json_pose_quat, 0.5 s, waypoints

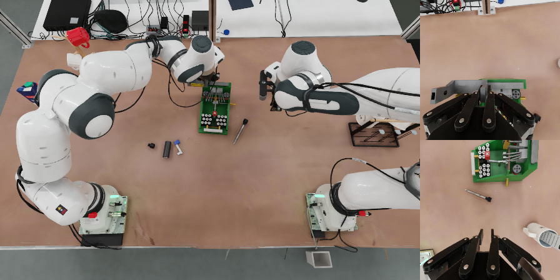R 395 -262 190, -1 0 -100, 100 -10 -1, 24. L 568 41 147, 27 -4 -96, -10 -100 1, 16. Camera -88 20 1054, 35 1 -94, 0 -100 -1
{"right": {"position": [0.395, -0.262, 0.190], "rotation": [0.002, -0.741, -0.671, 0.003], "gripper": 0.024}, "left": {"position": [0.568, 0.041, 0.147], "rotation": [0.012, 0.990, -0.047, 0.135], "gripper": 0.016}}

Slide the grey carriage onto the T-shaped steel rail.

{"right": {"position": [0.395, -0.261, 0.191], "rotation": [0.002, -0.741, -0.671, 0.006], "gripper": 0.023}, "left": {"position": [0.569, 0.020, 0.148], "rotation": [0.009, 0.990, -0.044, 0.134]}}
